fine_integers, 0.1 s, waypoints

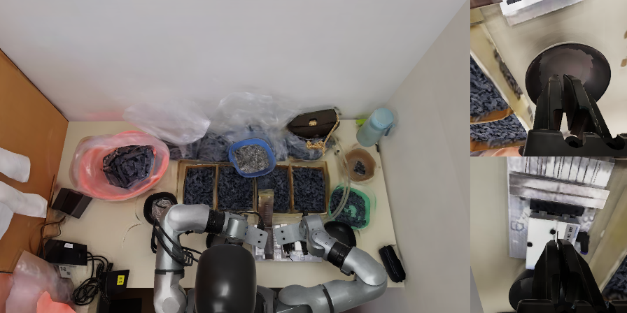R 202 -206 65, -1 1 -100, 99 16 -1, 1. L 195 -1 76, -2 2 -100, -97 26 2, 5. Camera 26 -4 1120, 39 1 -92, 3 -100 0
20180,-20632,6470,-20293,-23791,71,114,19463,-148,7611,19120,-24874,-415,483

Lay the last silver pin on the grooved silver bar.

20304,-18482,6181,-20364,-23813,99,0,19607,1956,7961,18806,-25110,-251,400
